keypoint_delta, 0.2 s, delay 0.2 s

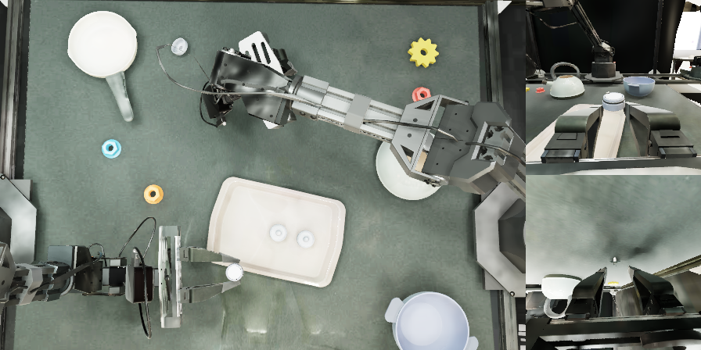R 82 825 251, 49 85 17, -32 -1 95, 38. L -24 761 -62, 100 -8 0, 0 0 -100, 24. Camera 856, 3 99 11, 100 -3 0

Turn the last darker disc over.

R501524498508495494504498502 L500500500500500509500500492
